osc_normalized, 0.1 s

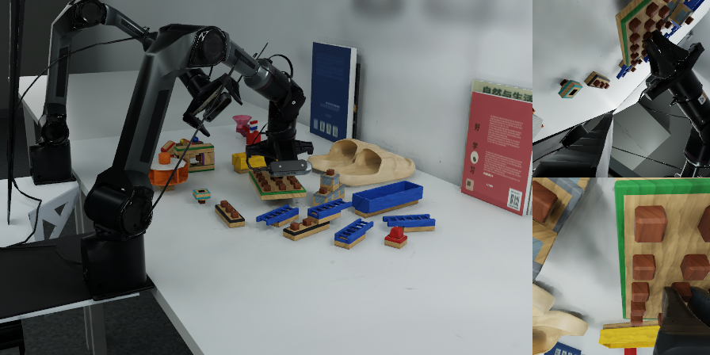R 401 -64 58, 15 46 -87, -96 28 -2, 13. L 339 87 161, 9 -89 -45, 65 -29 70, 99. Camera -200 -1169 451, 44 84 -30, 89 -46 1

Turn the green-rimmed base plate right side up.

[0.000, -0.002, -0.019, 0.000, 0.000, 0.000, 1.00, 0.000, 0.000, 0.000, 0.000, 0.000, 0.000, -1.00]
